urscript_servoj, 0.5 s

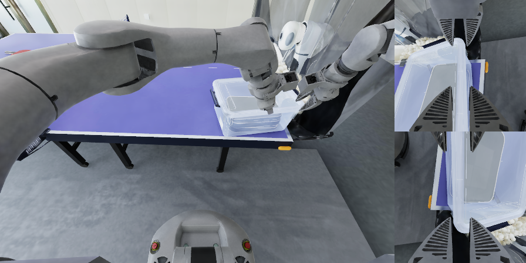R joints 86 -69 -155 -102 13 -18 44, 599 -437 204, 41 -6 -91, 91 12 40, 39. L joints -35 -2 90 -79 -60 57 -2, 572 -285 209, 41 -47 -78, -91 -13 -40, 39. Base. Head 0 49. Camera 49 25 650, 66 -1 -75, -1 -100 0
servoj([1.5065, -1.1985, -2.7110, -1.7877, 0.2198, -0.3219, 0.7662]) # right
rq_move(172) # right
servoj([-0.6177, -0.0267, 1.5743, -1.3739, -1.0517, 0.9959, -0.0301]) # left
rq_move(172) # left
set_base([0.000, 0.000, 0.0000])
set_head([-0.0024, 0.8476])

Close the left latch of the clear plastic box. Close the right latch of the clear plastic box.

servoj([1.5052, -1.2171, -2.5071, -1.8453, 0.5801, -0.6898, 0.6609]) # right
rq_move(153) # right
servoj([-0.5075, 0.1203, 1.1179, -1.4500, -1.6237, 1.3545, 0.5113]) # left
rq_move(143) # left
set_base([0.000, 0.000, -0.0005])
set_head([-0.0016, 0.8460])
